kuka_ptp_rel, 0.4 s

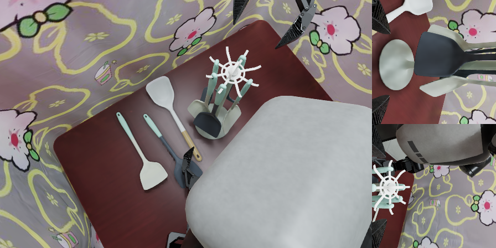R joints -34 -70 14 -109 -56 19 97, 316 -201 453, -36 86 -37, 92 39 0, 92. L joints 41 21 -33 -116 -11 -4 -2, 206 -63 80, 68 -67 -29, -71 -71 0, 92. Camera 156 59 873, 20 -13 -97, -54 -84 0

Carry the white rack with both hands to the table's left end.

R: PTP_REL {A1 2.09, A2 -0.14, A3 0.24, A4 -4.70, A5 -0.79, A6 0.28, A7 -4.33}
R: GRIP(44.1)
L: PTP_REL {A1 -7.89, A2 -6.54, A3 -2.57, A4 7.13, A5 -1.09, A6 2.76, A7 -0.86}
L: GRIP(46.0)
